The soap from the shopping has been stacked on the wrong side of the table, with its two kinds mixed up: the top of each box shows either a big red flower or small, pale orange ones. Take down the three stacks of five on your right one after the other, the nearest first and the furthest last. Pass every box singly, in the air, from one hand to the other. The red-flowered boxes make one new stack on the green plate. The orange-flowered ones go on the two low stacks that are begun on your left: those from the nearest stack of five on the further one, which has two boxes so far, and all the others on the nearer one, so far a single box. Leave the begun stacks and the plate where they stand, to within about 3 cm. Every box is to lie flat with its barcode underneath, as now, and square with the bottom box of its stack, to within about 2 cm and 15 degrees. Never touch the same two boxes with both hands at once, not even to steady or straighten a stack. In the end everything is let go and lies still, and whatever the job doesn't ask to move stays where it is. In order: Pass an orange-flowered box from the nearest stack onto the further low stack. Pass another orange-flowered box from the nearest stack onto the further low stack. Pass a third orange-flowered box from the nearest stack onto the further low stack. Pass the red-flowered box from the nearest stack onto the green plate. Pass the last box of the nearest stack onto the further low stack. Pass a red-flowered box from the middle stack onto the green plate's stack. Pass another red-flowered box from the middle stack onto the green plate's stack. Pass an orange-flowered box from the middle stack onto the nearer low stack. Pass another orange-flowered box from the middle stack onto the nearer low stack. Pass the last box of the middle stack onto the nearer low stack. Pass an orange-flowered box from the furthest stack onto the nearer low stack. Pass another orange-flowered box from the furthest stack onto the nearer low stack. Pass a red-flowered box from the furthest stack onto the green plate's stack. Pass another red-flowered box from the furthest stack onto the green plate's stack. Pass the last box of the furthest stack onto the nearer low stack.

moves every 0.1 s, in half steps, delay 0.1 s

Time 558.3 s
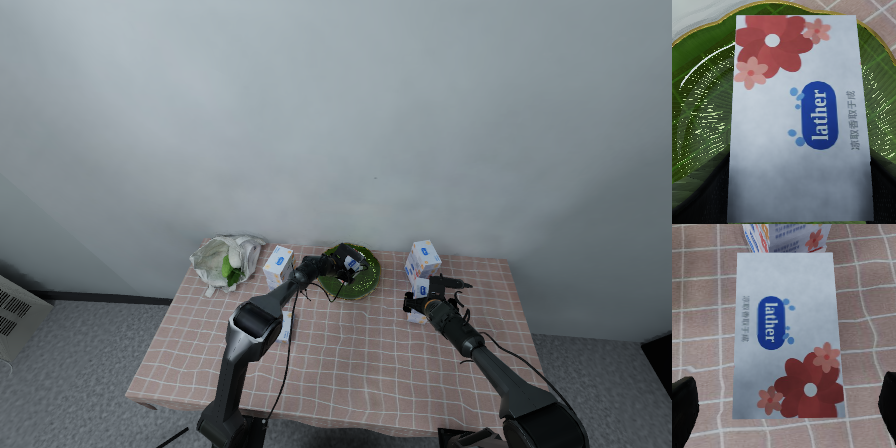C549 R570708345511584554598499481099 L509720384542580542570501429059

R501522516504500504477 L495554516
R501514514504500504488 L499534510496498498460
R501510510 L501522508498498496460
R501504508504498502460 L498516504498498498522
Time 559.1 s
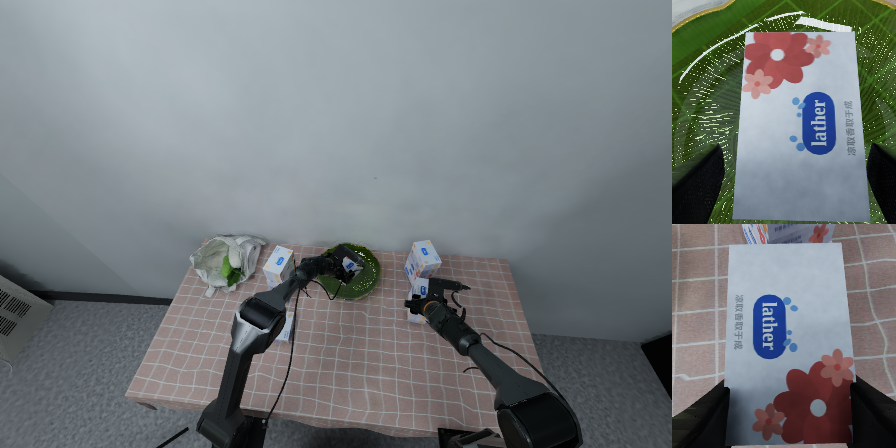C549 R571712347511583555598500481054 L509725387543580542570500428078

R498498504502500502460 L496520494494498500500
L496518494
R498486502502496500490 L493504488
R498472500502494498490 L489488485
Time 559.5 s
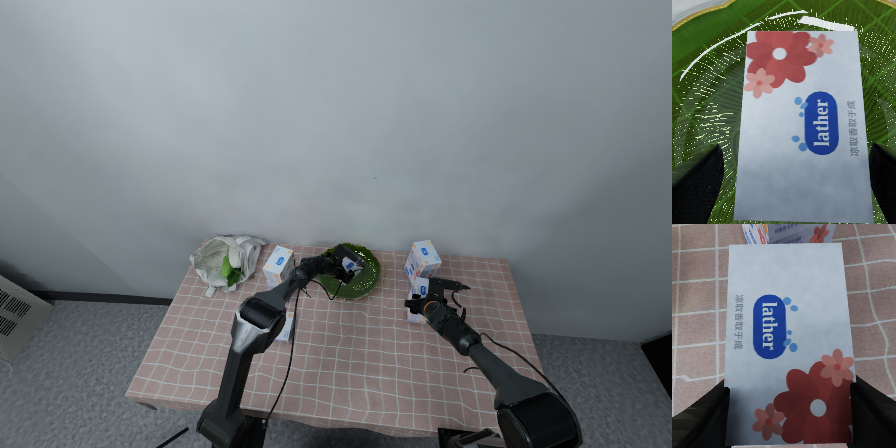C549 R571712347510583555598500481054 L509725387543580542570500429078

R492458499504482494490 L488464473498508500522
R486446497505474492490 L487442463502516502522
R478442496509464489490 L491430455508530503512
R471444492509460487490 L494430446512538505500
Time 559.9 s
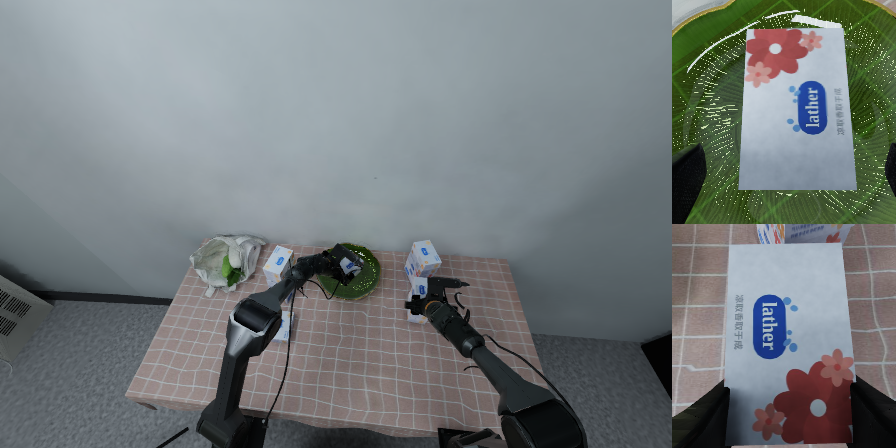C549 R569708346507582556600496494054 L507719383545580541566501425099

R463450491511458487490 L500434440514546505500
R457456487511456487490 L503438436516548505500
R451462486511456487490 L507440433516548505500
R447468484509454487490 L509442433516548505500
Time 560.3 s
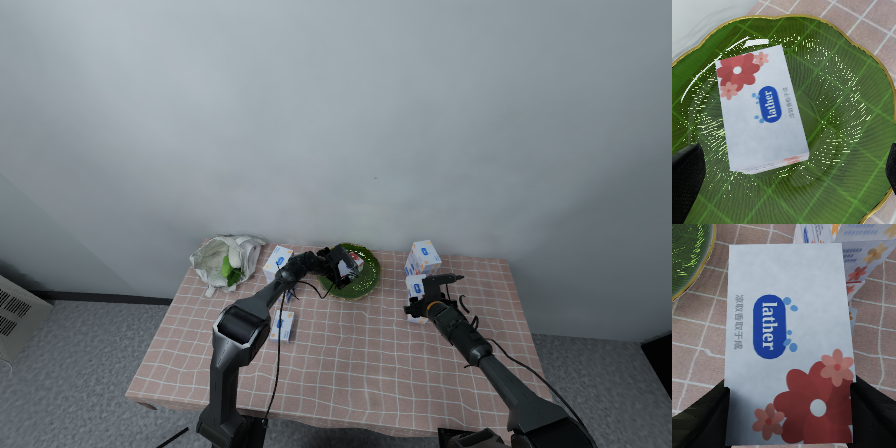C549 R565703344500580560598488516054 L507708375553577536545511411099

R447472484509454489490 L511444431514548505500
R445472484511454489490 L511444429514548505500
R445474484511454489490 L511446427514548505500
R443474484511454489490 L513448425514550505500
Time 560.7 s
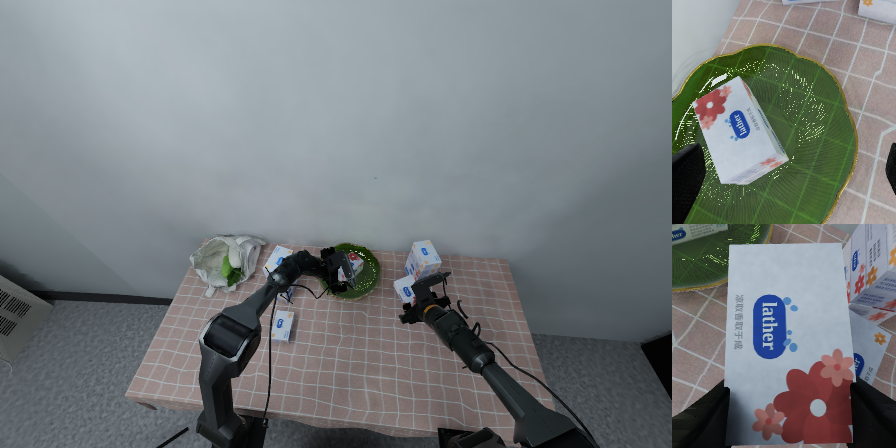C549 R558701342491579561590480539054 L508699366559575530521521405099

R443476484511454489490 L514448423514550505500
R443476484511454489490 L516450423514550505500
R443476484511454489490 L518452420514550505500
R441478486511454489490 L520452418514550505500
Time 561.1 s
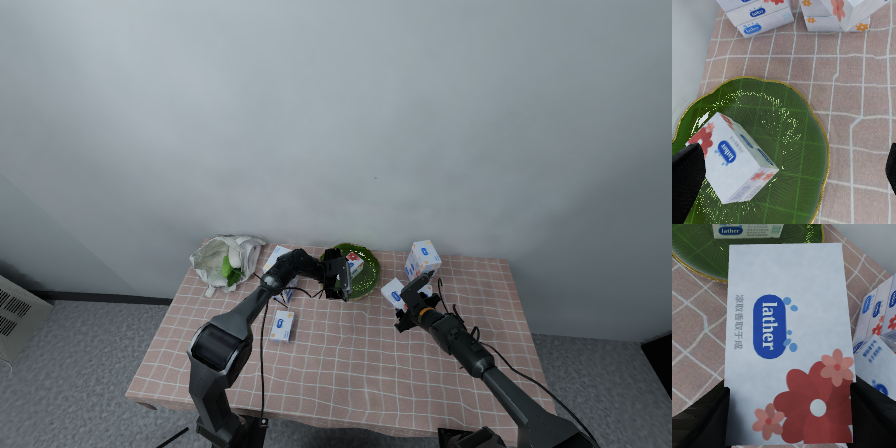C549 R551700340482579559576472559054 L509690357564574522497531405099

R443478488511456491490 L522454420514548505500
R447476494512462493490 L521456430512544505500
R454474497512468497490 L518464441512538505500
R456474503512470497490 L516474451510532505500
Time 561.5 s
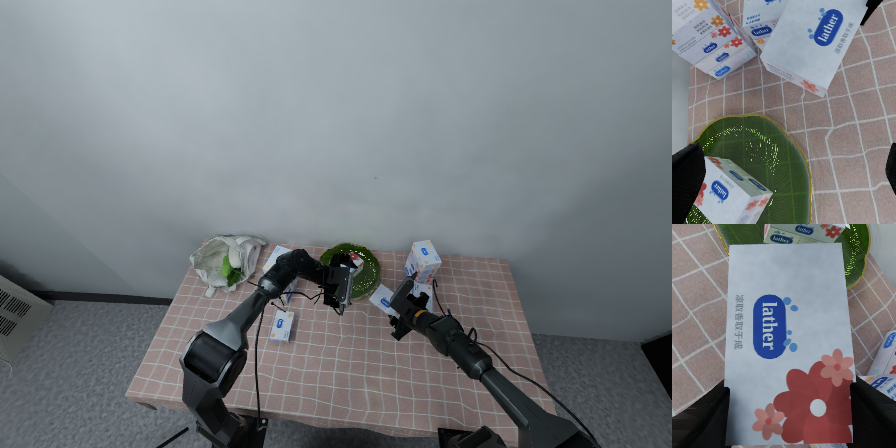C549 R545699338475579556559466573054 L512684347566574512475537410099

R458476507510474497490 L517482457508528503500
R460478507510476497490 L515486463508524503500
R466478506508480499490 L514488467506522504500
R472480506506486502490 L510488473504516502500
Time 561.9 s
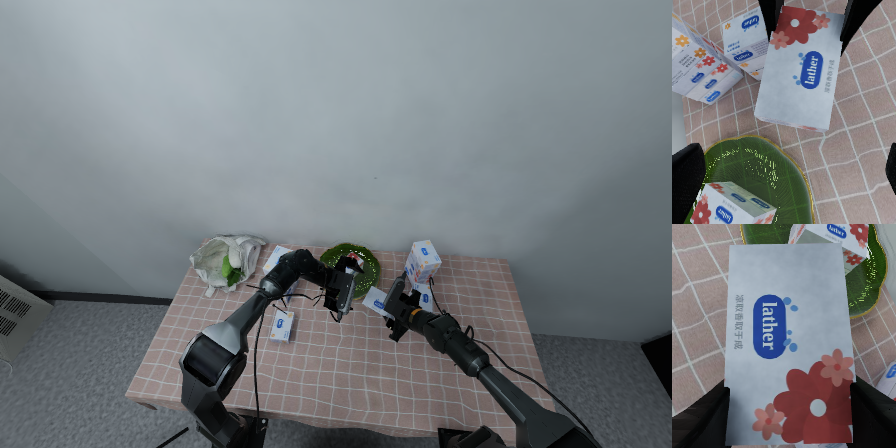C549 R540699338471578555548463579054 L514682343567574508464540416099

R476480506506486502490 L509496481502510502500
R478482508506486500490 L509504485500506502500
R480482507506484500490 L511508489
R482482505506484500490 L511512491
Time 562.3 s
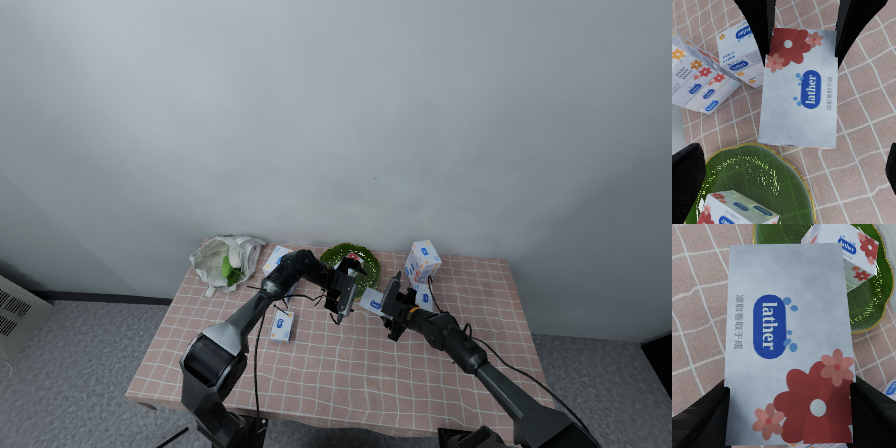C549 R538699339468578554541460582054 L515682342567574506462541417099

R484482503504488502490 L509512491
R488482505502494502490 L508510493
R492484505 L506508494
R492484505 L503508492
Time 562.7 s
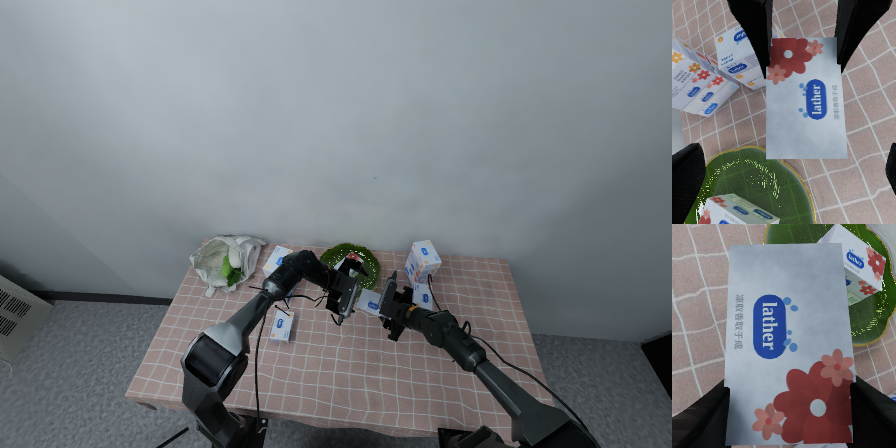C549 R537698339466578552536459584054 L516682342567574506461541418099

R494484502 L503508492
R494484504 L503508492
R494486502 L504508494
R496490502 L502506496
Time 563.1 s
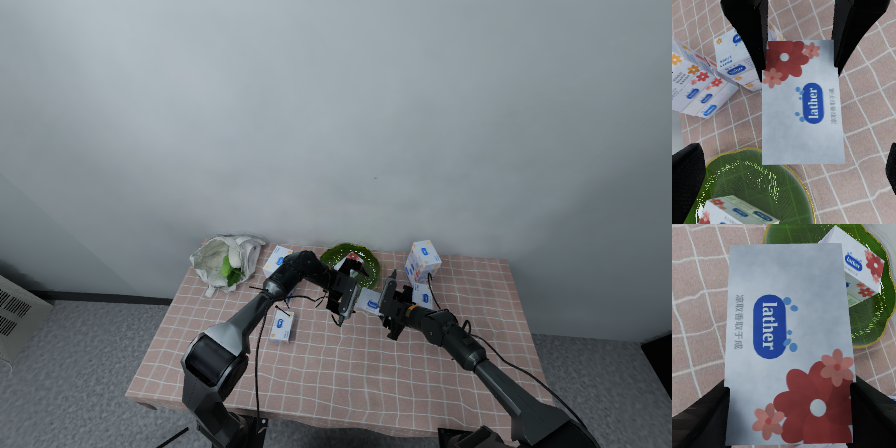C549 R536697339465578553536459584054 L516682341567574505461541418099

R498494500 L500506498
R498496498 L498504498
hold
hold
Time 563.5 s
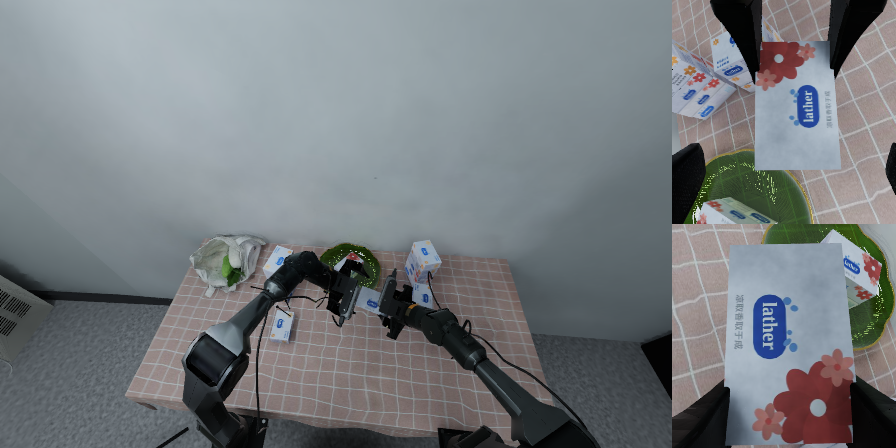C549 R536697339465578553537460584054 L516683341566575505460541418099

hold
hold
L510516503
L521534507
L529554512498500498500
